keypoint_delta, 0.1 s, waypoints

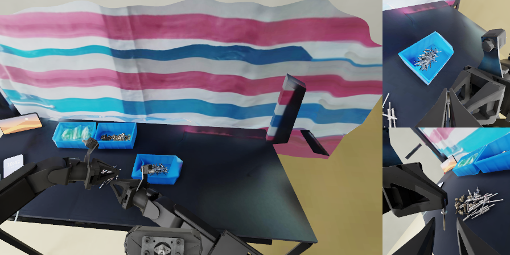R -217 790 390, -85 8 52, 42 70 58, 27. L -219 759 411, 86 47 22, 45 -44 -78, 3. Camera 883, 2 79 62, 100 -3 0

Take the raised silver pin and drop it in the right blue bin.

R499500499511518514488479483 L500500499498501506502497499
